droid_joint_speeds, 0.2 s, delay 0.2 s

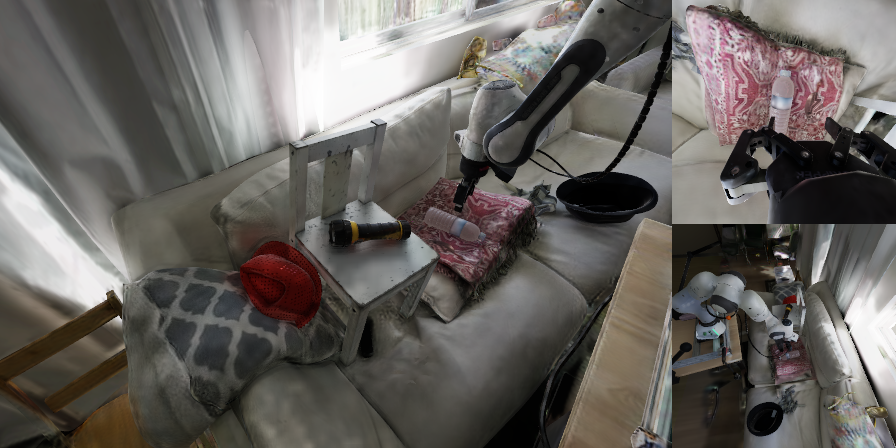R joints -42 55 14 -109 -34 161 -10, 529 -233 198, 2 1 -100, -13 99 1, 84. Camera 273 534 843, 53 -50 -69, -73 -68 -7

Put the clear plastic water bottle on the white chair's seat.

[-0.01, 0.11, -0.02, 0.12, 0.04, -0.02, 0.03, 0.00]
